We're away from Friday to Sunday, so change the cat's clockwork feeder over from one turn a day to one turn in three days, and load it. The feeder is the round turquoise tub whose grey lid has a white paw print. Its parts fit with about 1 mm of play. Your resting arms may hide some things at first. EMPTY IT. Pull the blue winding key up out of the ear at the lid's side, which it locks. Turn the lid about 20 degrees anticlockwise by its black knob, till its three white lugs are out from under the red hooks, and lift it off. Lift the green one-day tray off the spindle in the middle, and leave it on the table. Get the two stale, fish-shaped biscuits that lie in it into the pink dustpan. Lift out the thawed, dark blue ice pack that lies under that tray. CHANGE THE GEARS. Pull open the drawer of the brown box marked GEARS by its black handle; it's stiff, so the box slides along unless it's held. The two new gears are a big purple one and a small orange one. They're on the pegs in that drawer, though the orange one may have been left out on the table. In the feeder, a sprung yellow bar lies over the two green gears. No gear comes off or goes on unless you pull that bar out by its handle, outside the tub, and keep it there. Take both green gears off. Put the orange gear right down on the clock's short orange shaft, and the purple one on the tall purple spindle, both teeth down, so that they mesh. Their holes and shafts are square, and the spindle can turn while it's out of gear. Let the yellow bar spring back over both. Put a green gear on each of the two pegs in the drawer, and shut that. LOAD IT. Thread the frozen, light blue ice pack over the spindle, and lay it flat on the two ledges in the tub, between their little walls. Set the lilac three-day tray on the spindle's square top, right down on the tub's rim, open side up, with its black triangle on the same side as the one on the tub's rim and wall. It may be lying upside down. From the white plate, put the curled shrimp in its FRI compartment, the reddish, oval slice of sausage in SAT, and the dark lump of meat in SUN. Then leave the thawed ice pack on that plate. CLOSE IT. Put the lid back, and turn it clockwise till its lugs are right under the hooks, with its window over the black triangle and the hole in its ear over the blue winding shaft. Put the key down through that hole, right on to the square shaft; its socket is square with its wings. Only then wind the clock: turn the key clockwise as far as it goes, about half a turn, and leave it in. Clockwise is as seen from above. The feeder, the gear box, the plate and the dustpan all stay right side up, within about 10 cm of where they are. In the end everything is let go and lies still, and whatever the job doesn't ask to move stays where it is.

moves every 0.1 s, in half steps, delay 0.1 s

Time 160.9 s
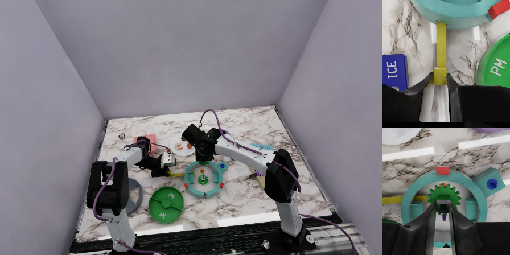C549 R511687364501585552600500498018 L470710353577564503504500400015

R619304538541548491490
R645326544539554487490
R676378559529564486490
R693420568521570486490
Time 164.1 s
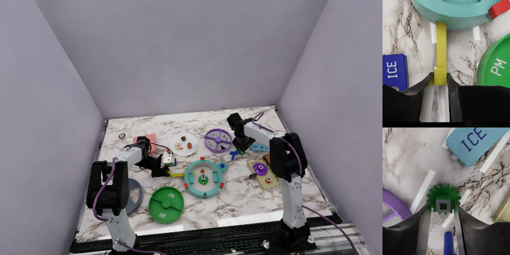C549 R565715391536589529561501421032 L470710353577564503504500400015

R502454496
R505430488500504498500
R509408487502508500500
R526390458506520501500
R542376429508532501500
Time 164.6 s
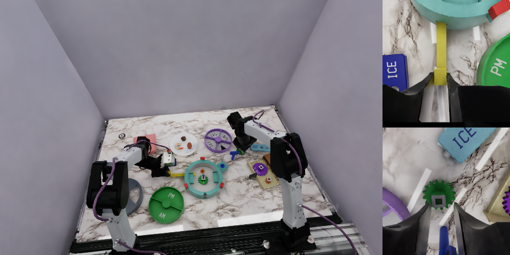C549 R566712389538589525560497420032 L470710353577564503504500400015

R565378389508550499500
R584396357506564499500
R598436336502574496500
R605464328501578494500
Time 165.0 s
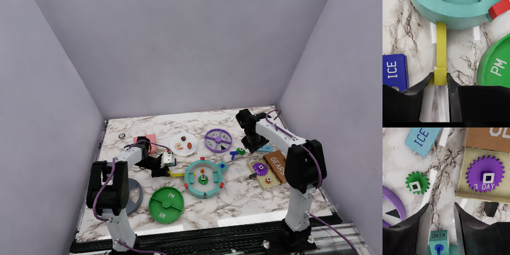C549 R574696374540590520542501409032 L470710353577564503504500400015

R595494343501572492500
R584512361503564492500
R558530407505544492500
R539540443505530492500
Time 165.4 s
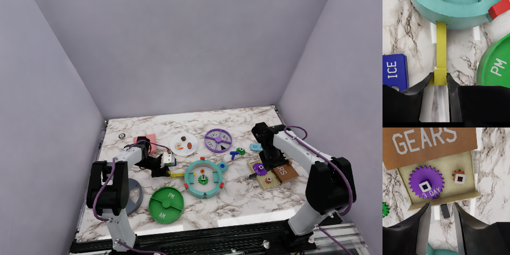C549 R587697350545589503509499400032 L470710353577564503504500400015

R520526482506516495500
R510512503508508495500
R507498511508504497500
R507494507506502497500
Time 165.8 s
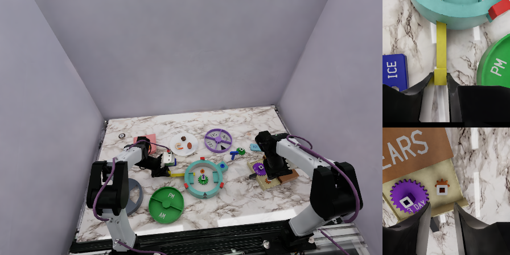C549 R590702345545589499500499400032 L470710353577564503504500400015

R508494503504500494500
R508494501
R508494499
R508494499
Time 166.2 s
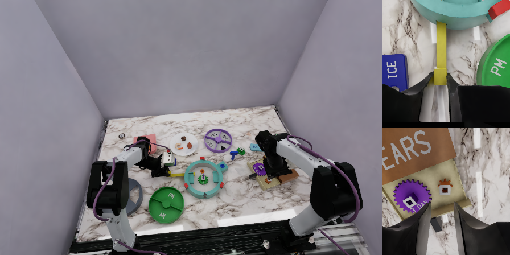C549 R590702346546589500499500400032 L470710353577564503504500400015

R506494499
R504494500
hold
hold
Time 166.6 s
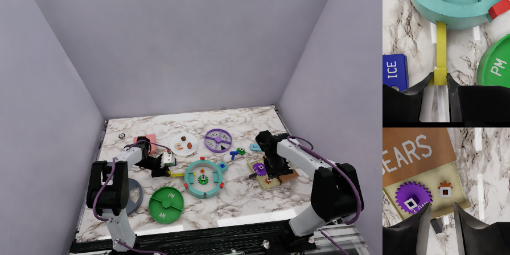C549 R591701346547588501499502400032 L470710353577564503504500400015

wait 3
R498516500
R498530504500500498500
R498542502
R498546506
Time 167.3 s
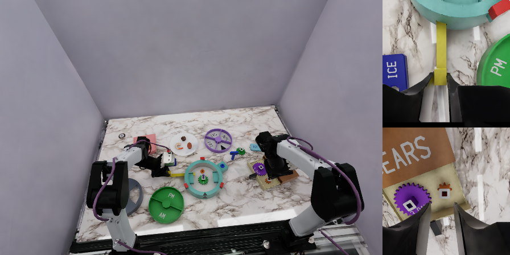C549 R592702345548588501499501400032 L470710353577564503504500400015

R497544508
R497542510
R497538510
R497538510
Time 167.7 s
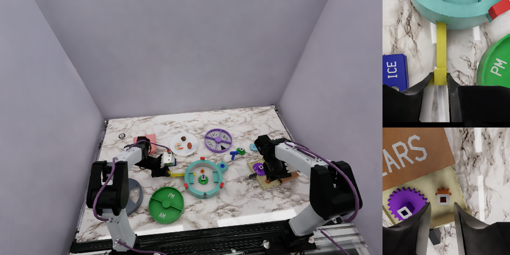C549 R592707345548588501498502400032 L470710353577564503504500400015

R498538506
R498538504498500498500
R498530502
R498520504
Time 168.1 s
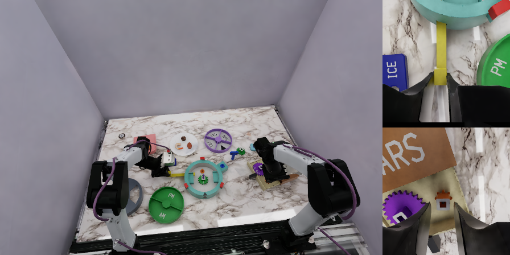C549 R592711345548587501498502400032 L470710353577564503504500400015

R498514504
R498512502
R498512502
R498510500
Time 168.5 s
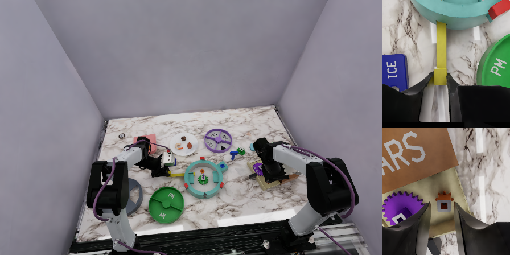C549 R592712345549587501498502400032 L470710353577564503504500400015

R498510500
R498506500
hold
hold
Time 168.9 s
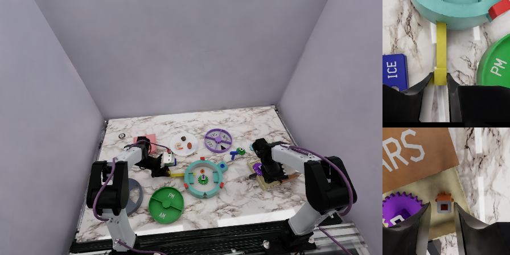C549 R591714346549587500498501400032 L470710353577564503504500400015

hold
hold
R500500500500500500475
R500500500500500500475
R500500500500500500482
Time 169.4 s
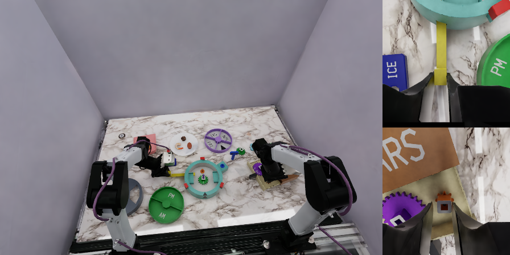C549 R591714346549587500498501400022 L470710353577564503504500400015

R500500500500500500490
R500500500500500500490
R500500500500500500490
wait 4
R500480500
R500460500
R498440500500498500490
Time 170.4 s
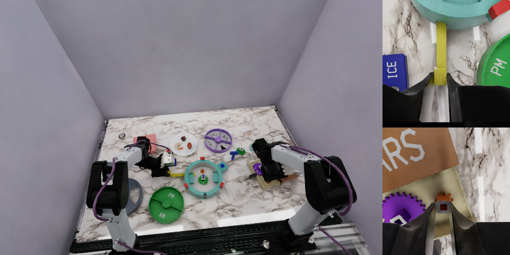C549 R591714345549587500498501400019 L470710353577564503504500400015

R494420503502496500490
R467400509502480500490
R441388515502464502490
R398388522500438502490
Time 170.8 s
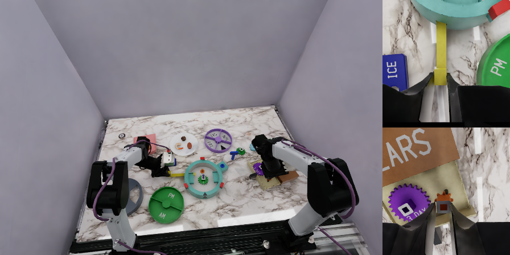C549 R589705347549587502502501400019 L470710353577564503504500400015

R369394525498418502490
R353412526496402500490
R349430527494396498490
R351456532492392495490
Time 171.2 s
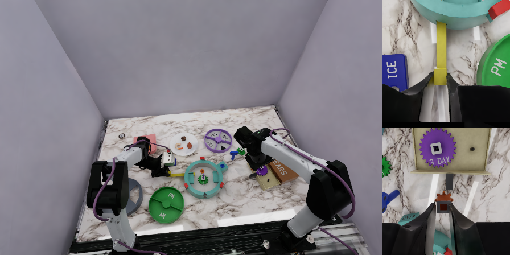C549 R567691352542588524541505409018 L470710353577564503504500400015

R351472536493390493490
R342482543494388496490
R329486550498386500490
R319502551498388504490
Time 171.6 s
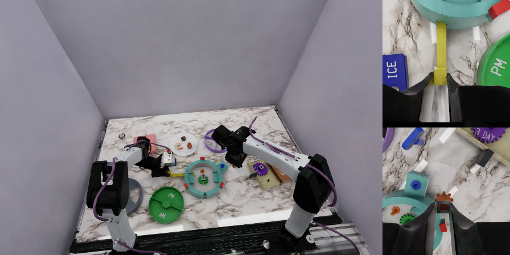C549 R545689355530588538581498441018 L470710353577564503504500400015

R313516549497390508490
R336532538497406510490
R359540532499422510490
R402538522501448512490
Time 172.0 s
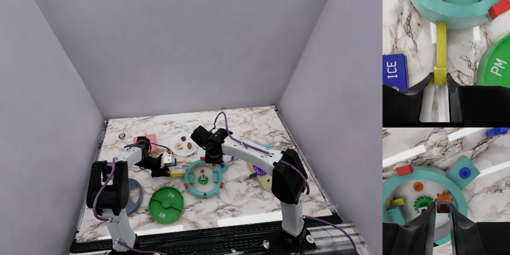C549 R522695360512589544599494485019 L470710353577564503504500400015

R430532518505466514490
R447526514507480517490
R459534507505488516490
R466524503503490514490
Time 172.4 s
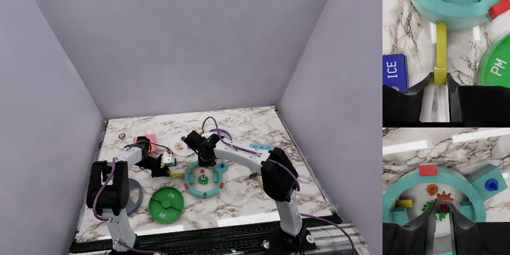C549 R514703362505589545600494500019 L470710353577564503504500400015

R467510505501492514490
R469498507501492512490
R471494508501492512490
R473494506501492510490
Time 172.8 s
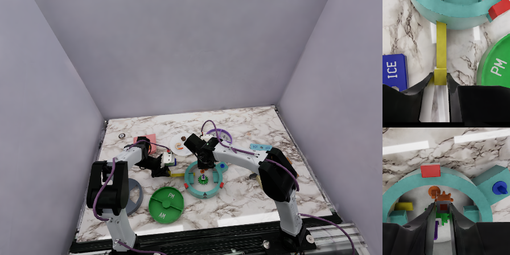C549 R513706361504589546600495501019 L470710353577564503504500400015

R475492506501494510490
R478492504501494510490
R484494503499496508490
R488494503499498506490
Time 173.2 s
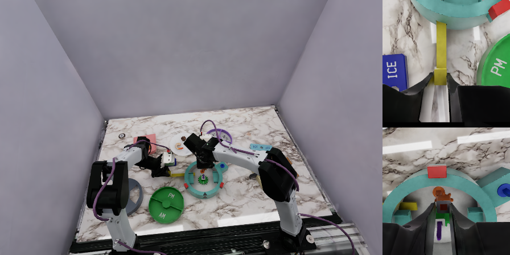C549 R511706362500589546600498503019 L470710353577564503504500400015

R494494501
R498494504
R500494504
R500494504
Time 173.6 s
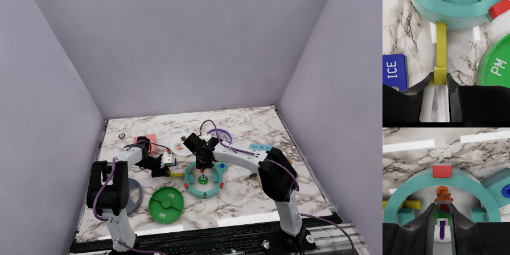C549 R510706361498589545600500504019 L470710353577564503504500400015

R500494504
R500494504
R502496502
hold
hold
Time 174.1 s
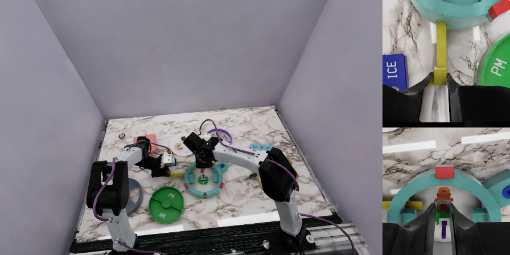C549 R510705362498589546600501504019 L470710353577564503504500400015

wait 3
R502500496502500498490
R501500494504500496490
R501504494
R502508496
R502508496
R506508499
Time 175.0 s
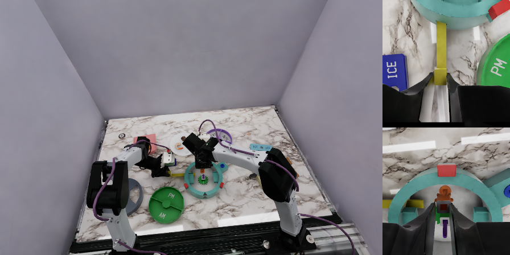C549 R509705361498589546600500505019 L470710353577564503504500400015

R506508501
R506508499
R506508499
R506508499
R506508499
hold
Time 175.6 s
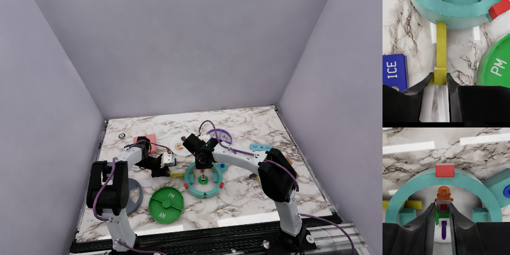C549 R510706361499588547600499505019 L470710353577564503504500400015

hold
R498496502
R498496502
hold
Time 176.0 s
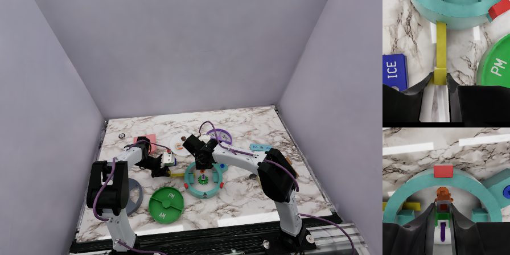C549 R510706361499588547600499504019 L470710353577564503504500400015

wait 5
R498502500
R498508500
R498512498
R498516498
R498526498
R500532498
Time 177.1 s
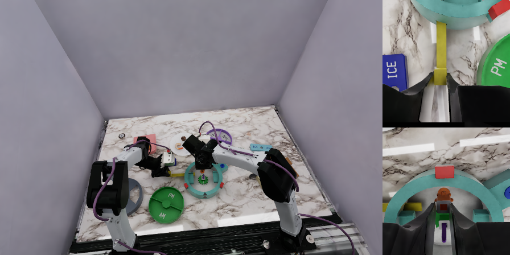C549 R510707362499588548600499504019 L470710353577564503504500400015

R498538500
R498544500
R500538500
R500536498
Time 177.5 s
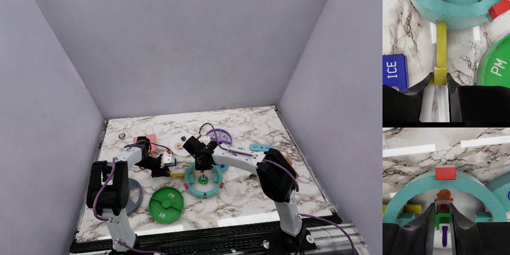C549 R509709362498587548600500504019 L470710353577564503504500400015

R500530500
R500528500
R500526500
R500526500
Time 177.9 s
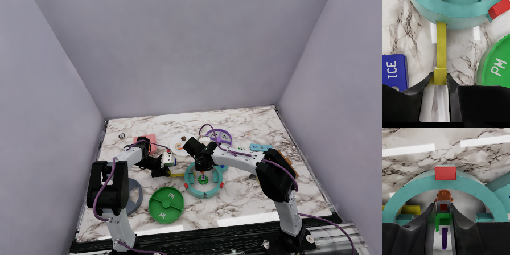C549 R509710361498588548600500504019 L470710353577564503504500400015

R500522500
R500516500
R500504500
hold
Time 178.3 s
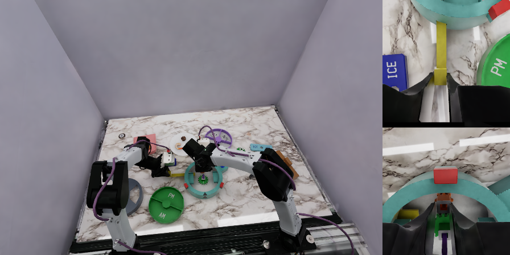C549 R509713361499588548600499504019 L470710353577564503504500400015

hold
R500502500500500500515
R500502500500500500515
R500500500500500500513
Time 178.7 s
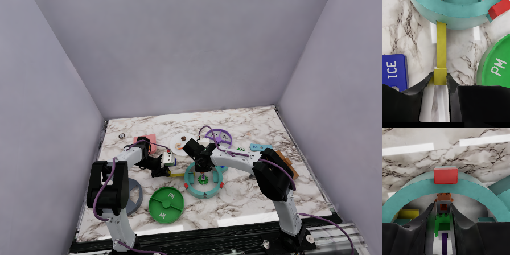C549 R509713362499588548600499504025 L470710353577564503504500400015

R504502496
R506502495
R506502495
R504500496
R504480496
R504460496
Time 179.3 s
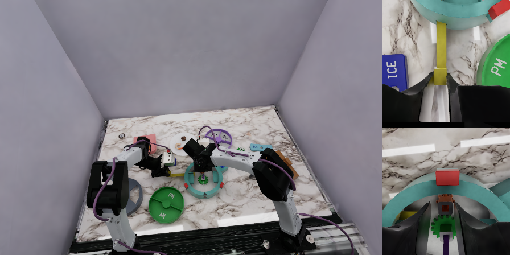C549 R509713362498588548600500504033 L470710353577564503504500400015

R504440498
R498418502
R494402498503500506500
R495396486503498506500
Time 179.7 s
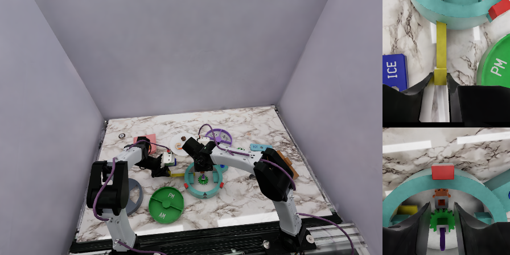C549 R510710361501589546600497504033 L470710353577564503504500400015

R500406452501496506500
R496412423501494506500
R494446427503494508500
R501486440502496504500
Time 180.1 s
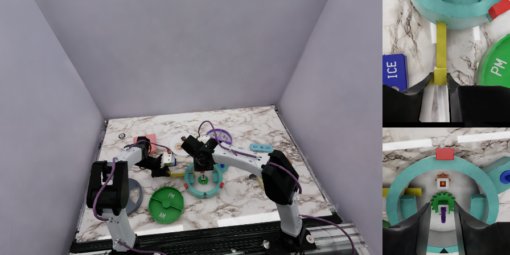C549 R509701355499589546600498506033 L470710353577564503504500400015

R508504471
R502500496
R495484508505504506500
R491480509507502509500
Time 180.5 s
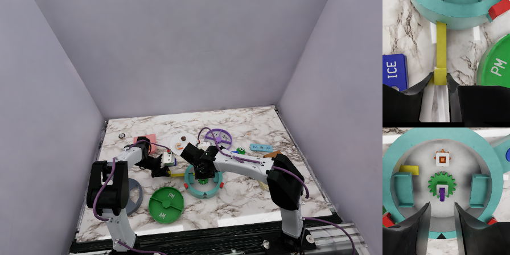C549 R510703348500590544600496509033 L470710353577564503504500400015

R493480509505502506500
R495480508505502506500
R497480508506502504500
R498480506506502504500
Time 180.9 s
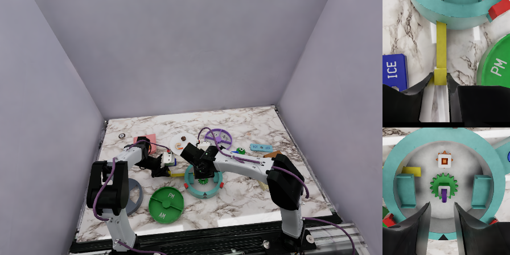C549 R510703348499590544600497508033 L470710353577564503504500400015

R498482506504500504500
R500484504
R500490504
hold
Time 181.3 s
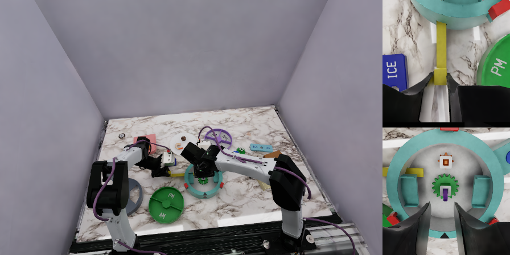C549 R509700348497589546600499507033 L470710353577564503504500400015

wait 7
R498520502500502500500
R498536506
R498548506500504500500
R504560502
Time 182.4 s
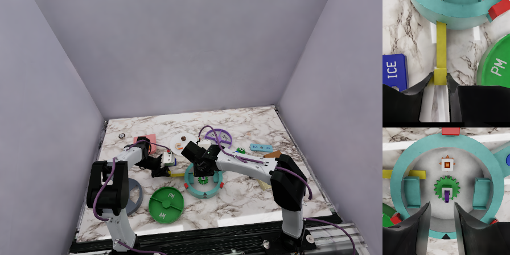C549 R509700350496588547600501507033 L470710353577564503504500400015

R506564499496504496500
R504566496496502496500
R504562496496502496500
R506562495496502496500
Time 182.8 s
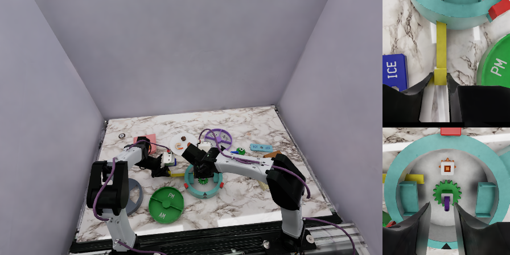C549 R509705350496588547600501506033 L470710353577564503504500400015

R506552495496502496500
R506542495496502496500
R506534495496502496500
R506530495496502496500
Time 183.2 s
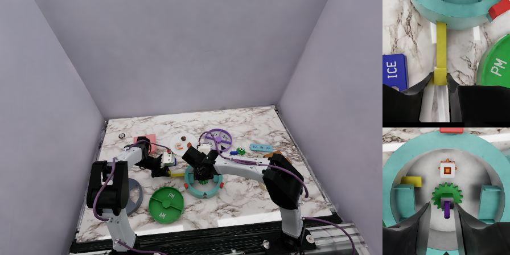C549 R509709350496588548600502506033 L470710353577564503504500400015

R509530493497502494500
R511530493495502494500
R511528493495502494500
R508520495
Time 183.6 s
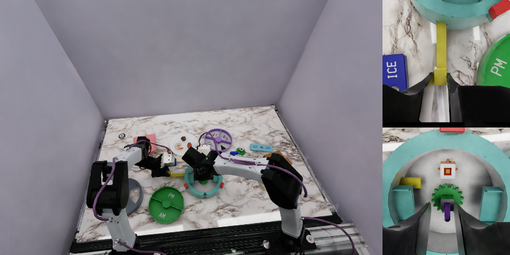C549 R509711350497588547600500506033 L470710353577564503504500400015

R504508496
hold
hold
hold
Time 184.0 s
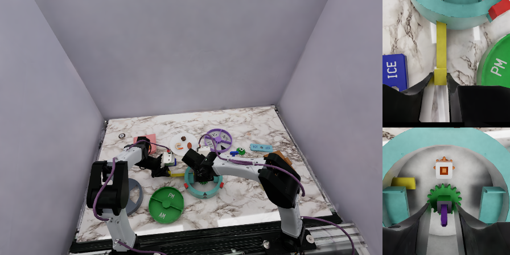C549 R510713349498589546600499506033 L470710353577564503504500400015

hold
hold
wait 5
R500496500500500500475
R500496500500500500475
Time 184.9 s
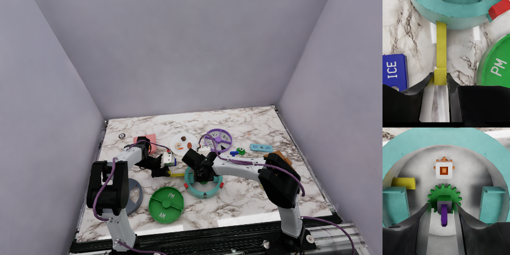C549 R510713349498589546600499506029 L470710353577564503504500400015

R500496500500500500482
R498498500500500500490
R500498500500500500490
R498498500500500500490
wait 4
R500486500
R500474500
R498462500
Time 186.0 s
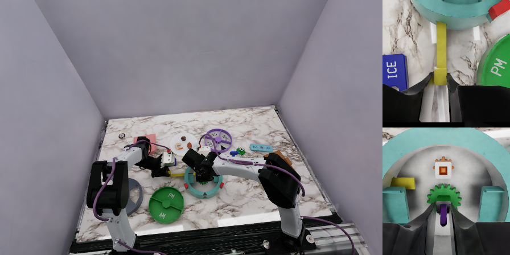C549 R510713349499589546600499505018 L470710353577564503504500400015

R500454500
R500448500
R500444500
R500440500
